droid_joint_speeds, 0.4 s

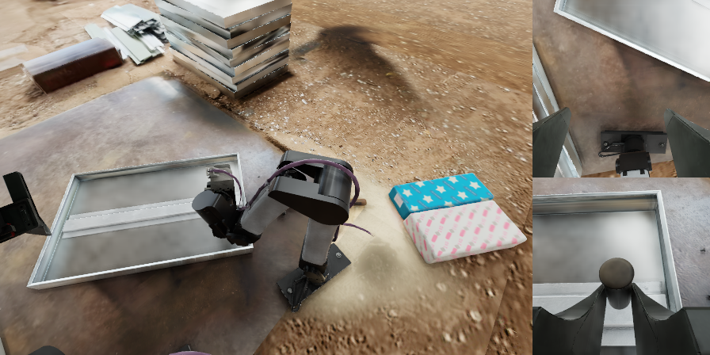R joints 40 93 27 42 60 23, 343 -128 90, 90 -38 -20, -39 -92 -4, 23. L joints 10 85 111 -88 4 9, 274 271 316, 47 1 -88, 0 -100 -1, 87. Camera -115 9 714, 53 -35 -78, -55 -84 0

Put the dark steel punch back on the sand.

[-0.71, -0.66, -0.30, -0.18, -0.52, -0.29, 1.00, 0.00, 0.00, 0.00, 0.00, 0.00, 0.00, 0.00]
